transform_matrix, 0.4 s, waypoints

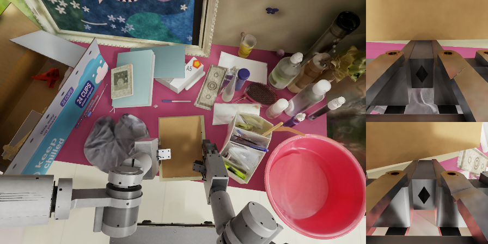R 502 -110 47, 69 6 -73, 73 -7 68, 0. L 489 46 41, 29 -3 -96, -96 -5 -29, 0. Camera 371 -45 775, 27 1 -96, 1 -100 -1
right matrix: 0.009 0.728 0.685 0.502 0.995 -0.072 0.064 -0.110 0.096 0.681 -0.726 0.047; gripper: 0.000
left matrix: 0.034 -0.957 0.288 0.489 -0.998 -0.045 -0.033 0.046 0.045 -0.286 -0.957 0.041; gripper: 0.000

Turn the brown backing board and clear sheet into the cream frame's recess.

right matrix: 0.013 0.752 0.659 0.502 0.994 -0.080 0.071 -0.109 0.106 0.654 -0.749 0.049
left matrix: 0.035 -0.964 0.262 0.490 -0.998 -0.048 -0.042 0.045 0.053 -0.260 -0.964 0.041
